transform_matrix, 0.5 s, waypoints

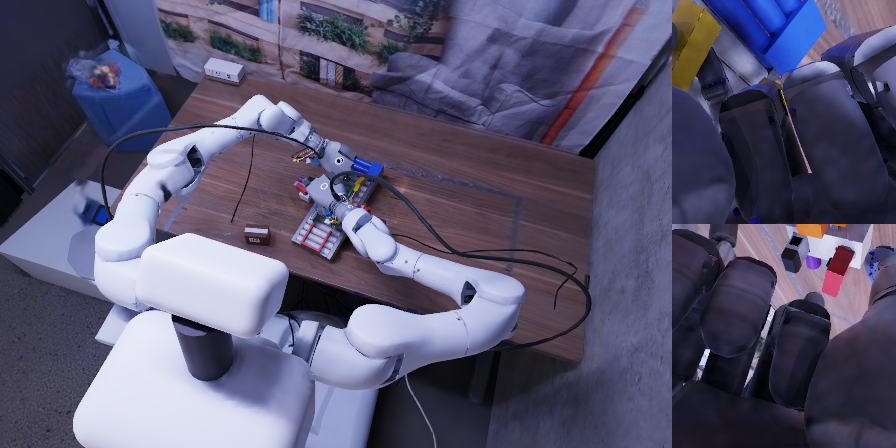R 497 68 151, 40 25 -88, -68 -56 -47, 34, tips -51 -142 240, -48 -187 240, -19 -136 143, 4 -133 146, 21 -137 140. L 638 43 101, 65 7 -75, 4 -100 -5, 10, tips -76 156 213, -76 175 214, -35 142 113, -14 142 110, 7 145 107. Camera -170 -242 1221, 48 18 -86, 34 -94 0
right matrix: 0.608 -0.685 0.401 0.497 -0.792 -0.556 0.253 0.068 0.050 -0.471 -0.881 0.151; gripper: 0.034; thumb: -0.051 -0.142 0.240; index: -0.048 -0.187 0.240; middle: -0.019 -0.136 0.143; ring: 0.004 -0.133 0.146; little: 0.021 -0.137 0.140
left matrix: 0.756 0.044 0.653 0.638 0.002 -0.998 0.066 0.043 0.654 -0.049 -0.755 0.101; gripper: 0.010; thumb: -0.076 0.156 0.213; index: -0.076 0.175 0.214; middle: -0.035 0.142 0.113; ring: -0.014 0.142 0.110; little: 0.007 0.145 0.107

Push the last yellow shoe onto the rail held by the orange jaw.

right matrix: 0.832 -0.391 0.393 0.493 -0.456 -0.886 0.085 0.066 0.315 -0.250 -0.915 0.130; gripper: 0.033; middle: -0.019 -0.135 0.144
left matrix: 0.757 0.044 0.652 0.638 0.001 -0.998 0.067 0.043 0.654 -0.050 -0.755 0.101; gripper: 0.000; middle: -0.035 0.142 0.114
